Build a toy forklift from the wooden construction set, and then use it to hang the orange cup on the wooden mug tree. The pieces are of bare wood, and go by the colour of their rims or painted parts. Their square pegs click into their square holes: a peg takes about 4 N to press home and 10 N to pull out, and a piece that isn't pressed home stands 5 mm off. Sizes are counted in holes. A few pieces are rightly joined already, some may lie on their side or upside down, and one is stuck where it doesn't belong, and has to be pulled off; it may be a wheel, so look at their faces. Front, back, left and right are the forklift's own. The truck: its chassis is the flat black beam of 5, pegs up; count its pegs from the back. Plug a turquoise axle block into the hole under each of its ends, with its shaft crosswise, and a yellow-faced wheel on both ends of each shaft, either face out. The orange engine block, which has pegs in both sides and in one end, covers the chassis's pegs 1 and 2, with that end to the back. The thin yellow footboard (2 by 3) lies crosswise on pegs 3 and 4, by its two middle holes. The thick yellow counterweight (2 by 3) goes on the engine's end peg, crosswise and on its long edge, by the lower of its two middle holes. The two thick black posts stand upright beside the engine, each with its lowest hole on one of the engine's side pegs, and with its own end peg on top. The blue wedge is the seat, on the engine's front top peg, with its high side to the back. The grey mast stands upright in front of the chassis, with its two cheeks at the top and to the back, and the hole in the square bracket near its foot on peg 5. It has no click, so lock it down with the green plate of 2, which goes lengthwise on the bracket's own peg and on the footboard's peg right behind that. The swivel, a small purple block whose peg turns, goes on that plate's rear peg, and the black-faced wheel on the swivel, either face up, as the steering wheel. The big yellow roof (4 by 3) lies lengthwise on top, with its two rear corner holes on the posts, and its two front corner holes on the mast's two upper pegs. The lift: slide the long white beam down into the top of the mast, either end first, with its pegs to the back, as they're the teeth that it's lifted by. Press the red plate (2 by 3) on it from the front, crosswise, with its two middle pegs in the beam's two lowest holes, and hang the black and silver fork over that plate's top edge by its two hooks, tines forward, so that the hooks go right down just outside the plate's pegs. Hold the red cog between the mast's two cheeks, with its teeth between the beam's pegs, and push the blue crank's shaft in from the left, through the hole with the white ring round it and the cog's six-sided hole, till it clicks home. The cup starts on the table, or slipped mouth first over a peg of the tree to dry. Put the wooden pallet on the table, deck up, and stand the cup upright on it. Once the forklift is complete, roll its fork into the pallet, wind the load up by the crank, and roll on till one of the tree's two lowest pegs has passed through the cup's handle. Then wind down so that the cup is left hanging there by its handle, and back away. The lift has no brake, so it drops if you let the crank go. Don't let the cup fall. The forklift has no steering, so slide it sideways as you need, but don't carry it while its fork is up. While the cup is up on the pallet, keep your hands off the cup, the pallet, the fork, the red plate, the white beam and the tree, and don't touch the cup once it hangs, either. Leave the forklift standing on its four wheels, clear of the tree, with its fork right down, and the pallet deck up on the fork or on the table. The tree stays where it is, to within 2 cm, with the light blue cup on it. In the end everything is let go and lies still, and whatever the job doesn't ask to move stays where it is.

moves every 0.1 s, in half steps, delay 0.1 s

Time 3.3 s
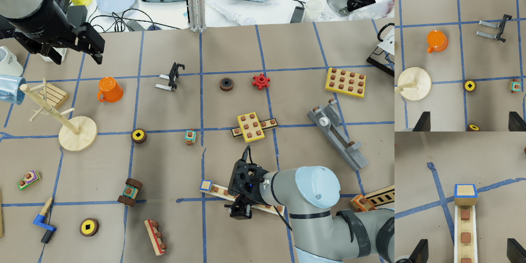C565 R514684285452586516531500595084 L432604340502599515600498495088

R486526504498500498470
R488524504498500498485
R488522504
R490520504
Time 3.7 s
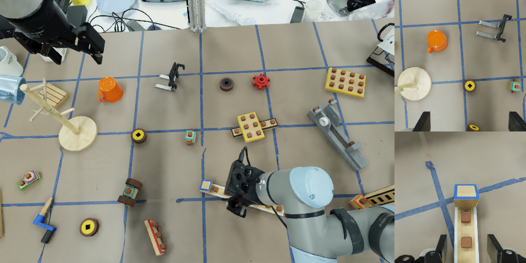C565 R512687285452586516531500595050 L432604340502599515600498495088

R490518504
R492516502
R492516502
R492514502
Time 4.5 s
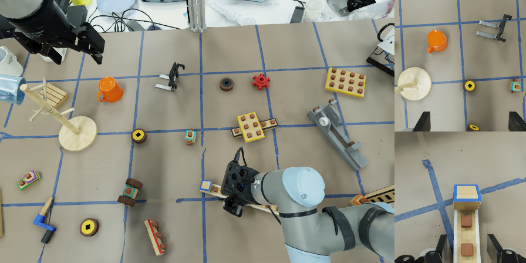C565 R510691286453587515531500595050 L432604340502599515600498495088

R496510502
R496510502
R496510500
R496508500
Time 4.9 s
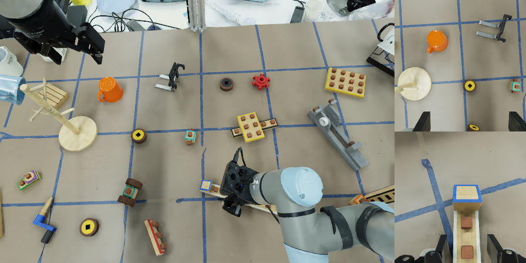C565 R510692286453587515531500595050 L432604340502599515600498495088

R496508500
R496508500
R494508502
R494510502
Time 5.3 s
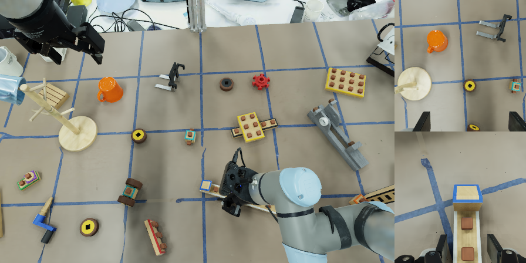C565 R509692286453587515531500595050 L432604340502599515600498495088

R496508502
R496508500
R498506500
hold
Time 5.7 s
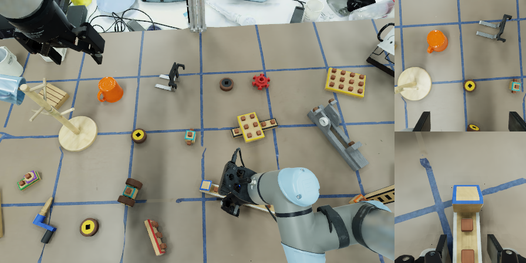C565 R509693287453587515531500595050 L432604340502599515600498495088

hold
hold
hold
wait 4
R500498500500500500460
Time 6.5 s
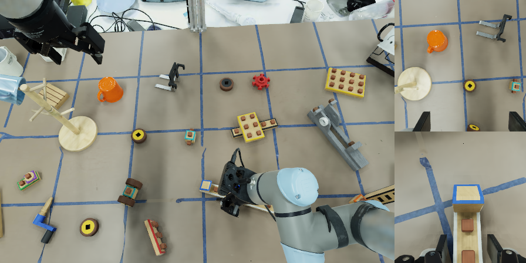C565 R509694287453587515531500595050 L432604340502599515600498495088

R500498500500500500460
R500498500500500500460
hold
R500498500502500500460
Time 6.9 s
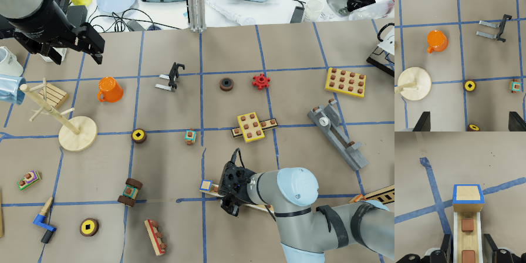C565 R509694286453587515531500595037 L432604340502599515600498495088

R500500500502500500469
R500500500502500502469
R500500500500500502469
hold
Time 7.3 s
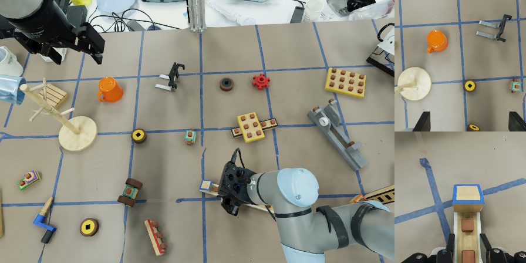C565 R509693287453587516531500595031 L432604340502599515600498495088

hold
hold
hold
hold
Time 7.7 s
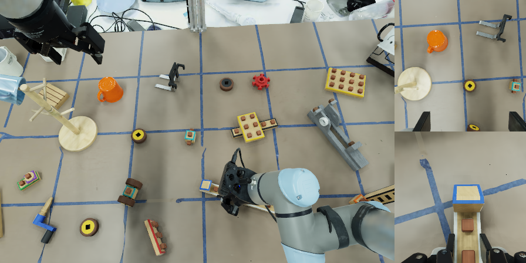C565 R508693287452586516531500595031 L432604340502599515600498495088

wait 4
L502502500
L508510500500496498500
L520524500498490496500
L534540498498484494500
L548558496496476490500
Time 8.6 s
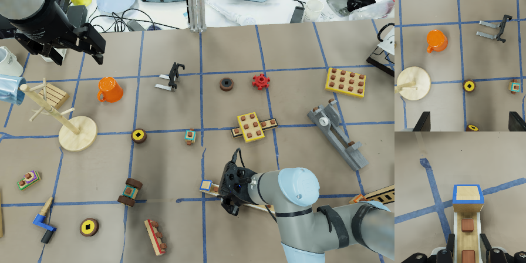C565 R509694287452586515531500595031 L433605340503599515600498497088

L562574493494470488500
L574590489492462486500
L586604483490456484500
L596616475490452484500
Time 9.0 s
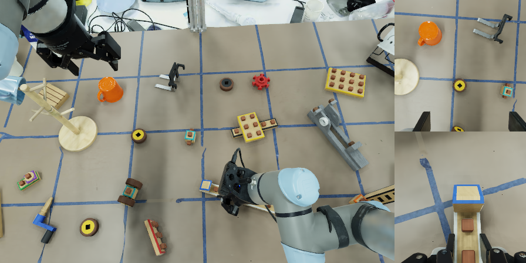C565 R509694287452586515531500595031 L439613339505599513599493509088

L604626467488446482500
L610632457486444482500
L615638447484440482500
L617642435482438482500
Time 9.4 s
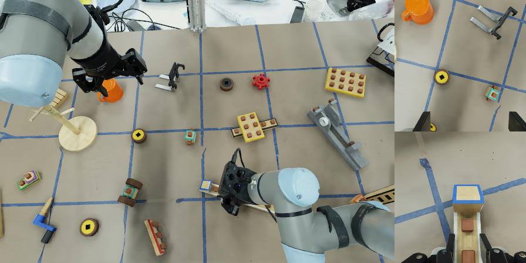C565 R509694287452586515531500595031 L451627336510599510594487530088

L619646425480436482500
L617646415478434484500
L613644405476434484500
L607640397474434486500
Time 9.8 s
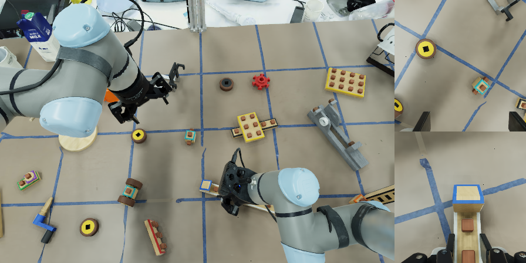C565 R509694287452586516531500595031 L465644328515599506582484555088

L601634391474436488500
L593626387474438490500
L585618385474442492500
L577608387476446492500
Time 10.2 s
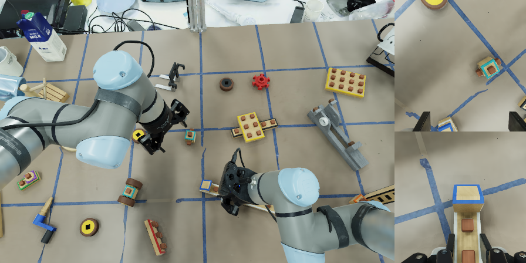C565 R509694287452586516531500595031 L478661315520598500563488577088

L567598391476450494500
L559588397478454496500
L549576407480458496500
L539562420484466498500
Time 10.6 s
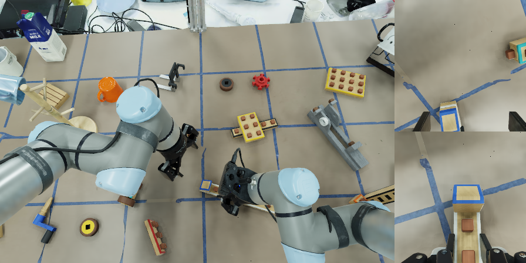C565 R509694287452586516531500595031 L486673302523597495545494589088

L529548434486472498500
L522534452490480500500
L514522468494488500500
L508514480496492500500
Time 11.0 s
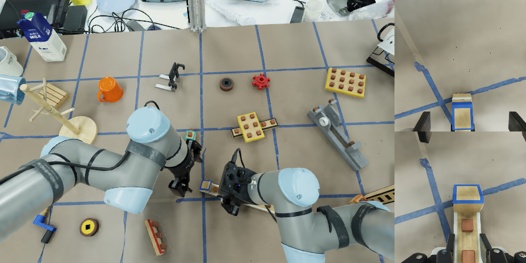C565 R509694287452586515531500595031 L490679294524597492533500594088

L504508490
L502504494
L502502496
hold
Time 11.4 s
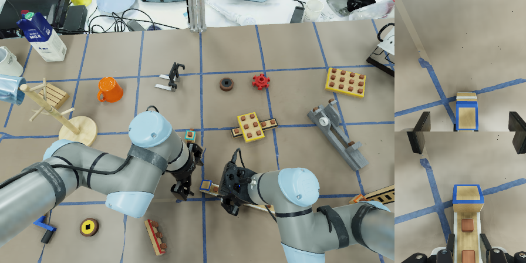C565 R509694287452586515531500595031 L491680292524597491531501595088

hold
hold
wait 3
L502508500500500500460
L506514500500500500460
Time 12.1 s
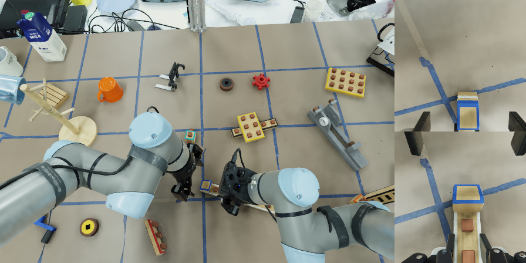C565 R509694287452586515531500595031 L491680292524597491530501595088

L508522500500500500460
L510524498
L510526498500500500467
L508522498500500500484
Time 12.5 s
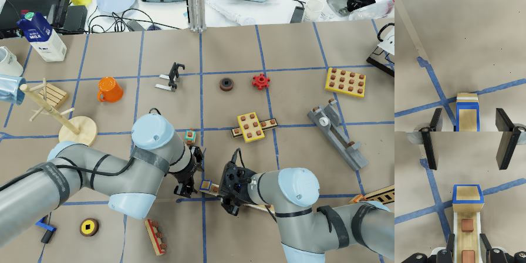C565 R509694287452586515531500595031 L492683292524597491531501595056

L508522498
L506520498
L506518498
L504516500
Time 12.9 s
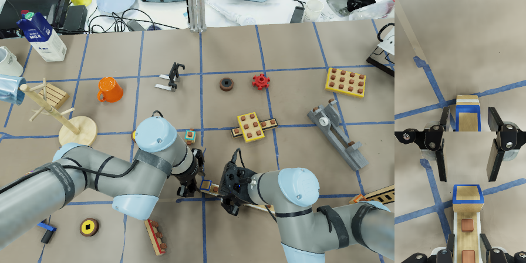C565 R509694287452586515531500595031 L493685292524597491531501595047

L504516500
L504514500
L502514500
L502512498
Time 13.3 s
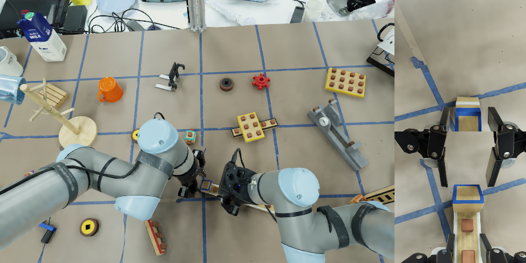C565 R509694287452586515531500595031 L493687292524597491531501595047

L502510498
L502510498
L502508500
L502508500
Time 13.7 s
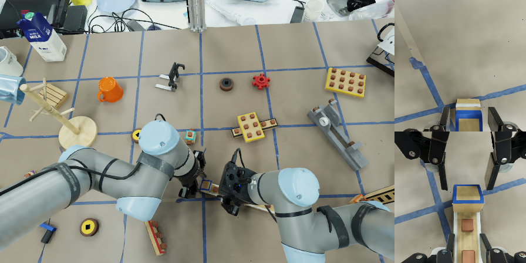C565 R509694287452586515531500595031 L494688291524597491531501595047

L502508500
L502508500
L502508500
L502508500
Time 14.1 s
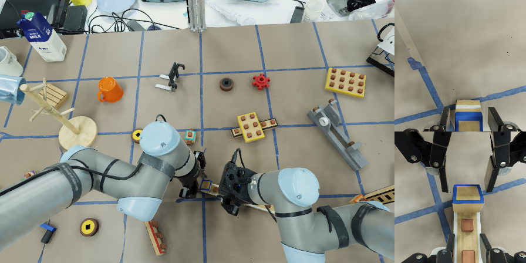C565 R509694287452586515531500595031 L494689291524597491531501595047

L502508500
L502508500
L502508500
L502506500
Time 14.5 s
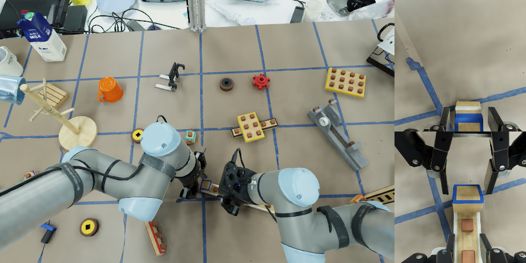C565 R509694287452586515531500595031 L494690291524597491531501595047

hold
hold
hold
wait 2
L498500500500500500460
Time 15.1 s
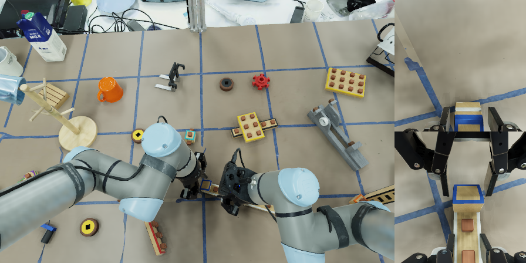C565 R509694287452586515531500595031 L494691291524597491531501595047

L498500500500500500460
L498500500500500500460
hold
L500498500500500500460
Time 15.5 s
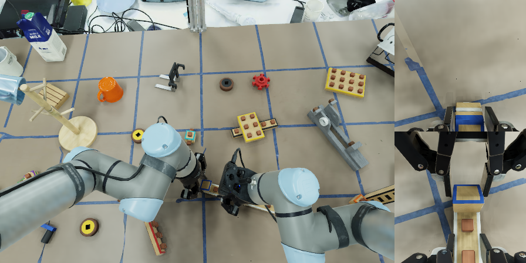C565 R509694287452586515531500595031 L494691291524597491531501595036

L500498500500500500469
L500498500500500500469
L500498500500500500469
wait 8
L500498500
L500496500
L500494500
L500492500
L500490500
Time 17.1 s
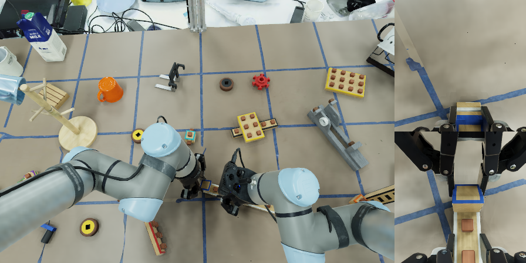C565 R508693287452586515531500595031 L494691291524597491531501595031

L502490500
L500492500
L500492500
L500468500
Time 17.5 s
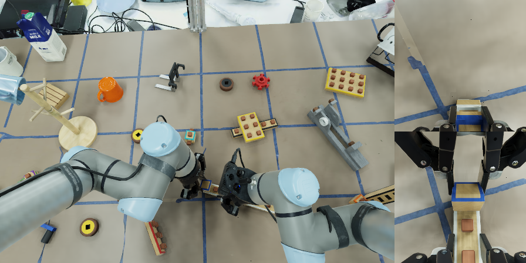C565 R508694287452586515531500595031 L494690291525597491531501595031

L500444500
L500446502
L502456504
L502474502
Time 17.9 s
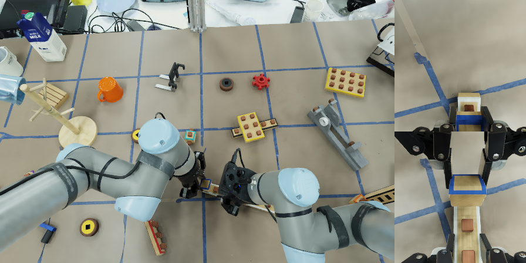C565 R508694287452586515531500595031 L494685291524597491531501595031

L502486502
L502494502
L502496502
hold
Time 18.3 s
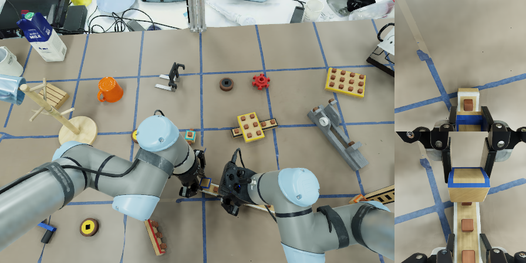C565 R509694287452586515531500595031 L494683291524597491531501595031

hold
hold
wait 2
R500500500500500500518
R500500500500500500518
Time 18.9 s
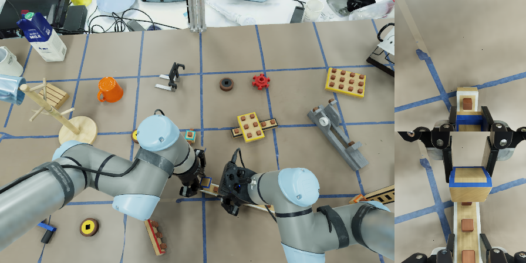C565 R509694287452586515531500595031 L494682291524597491531501595031

R500500500500500500518
R500500500500500500518
R500500500500500500518
hold
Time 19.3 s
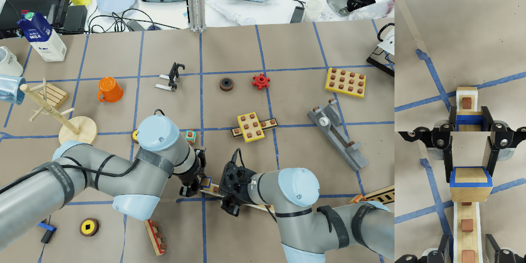C565 R509694287452586515531500595048 L494682291525597491531501595031

hold
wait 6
R514474496
R528448492
R528410490
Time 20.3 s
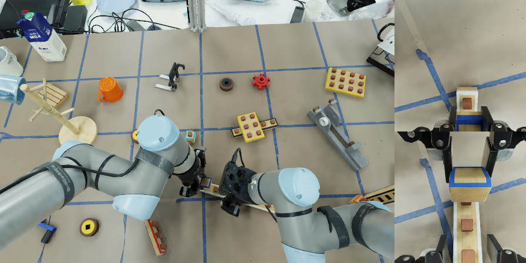C565 R509693287452586515531500595049 L494682291524597491531501595031

R522380492
R514398492
R506424496
R502454496
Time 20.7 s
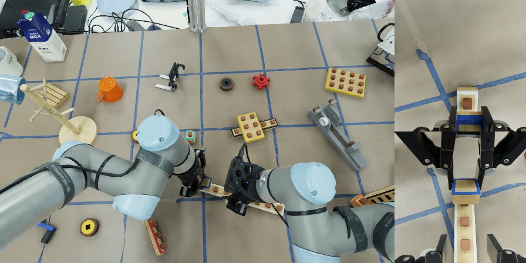C565 R512681286452586515531500595049 L494682291524597491531501595031

R500476498
R500488500
R500494500
hold
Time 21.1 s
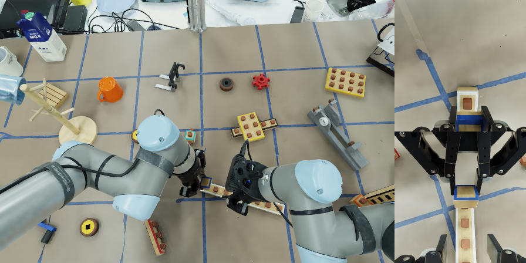C565 R512677285452586515531500595049 L494682291524597491531501595031

hold
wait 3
R504500508
R512496530504496496500
R529490562506492490500
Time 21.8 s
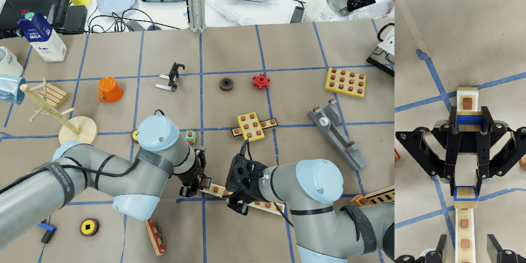C565 R512677286452586516531500595049 L494682291524597491531501595031

R551482601510484482500
R575472639512478476500
R602460673514472468500
R628446697514466464500
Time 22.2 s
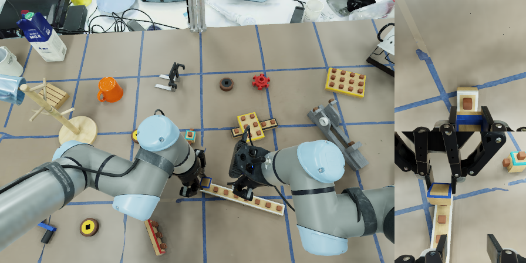C565 R517675297457589516525495597049 L494682291524597491531501595031

R656434710512460460500
R628446665508468468500
R646436665506464466500
R666426662504460464500
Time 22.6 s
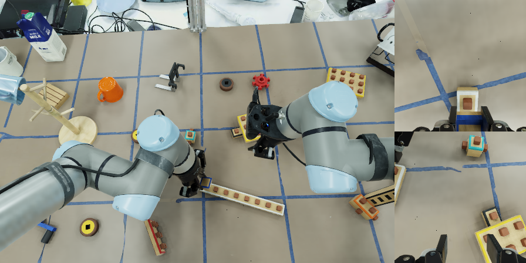C565 R533668320468593516510487599049 L494682291524597491531501595031

R694412668502454460500
R659428628500462468500
R673420622496460468500
R683414610494458470500
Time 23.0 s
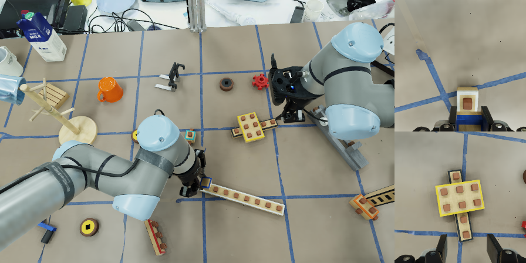C565 R553659339480597513491485598049 L494682291524597491531501595031

R699406606490454468500
R705400594488452470500
R697404578488454472500
R677412558486460476500
